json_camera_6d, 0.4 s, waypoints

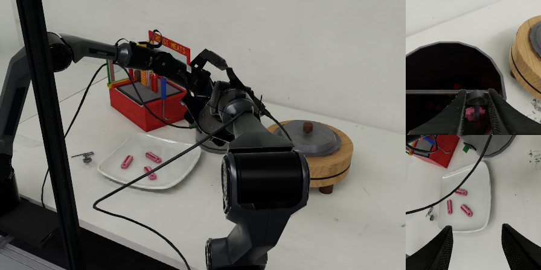R 3 -14 999, -21 20 96, 77 64 3, 48. L 51 -106 1274, 72 34 60, 44 44 -78, 21. Camera 711, 0 -87 -50
{"right": {"position": [0.003, -0.014, 0.999], "rotation": [0.604, -0.740, 0.294, 0.767, 0.640, 0.035], "gripper": 0.048}, "left": {"position": [0.051, -0.106, 1.274], "rotation": [0.530, -0.830, -0.173, 0.440, 0.443, -0.781], "gripper": 0.021}}

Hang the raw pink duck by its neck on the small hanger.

{"right": {"position": [-0.010, 0.006, 1.027], "rotation": [0.376, -0.908, 0.185, 0.903, 0.404, 0.146], "gripper": 0.049}, "left": {"position": [0.051, -0.092, 1.286], "rotation": [0.524, -0.831, -0.187, 0.439, 0.451, -0.777], "gripper": 0.000}}
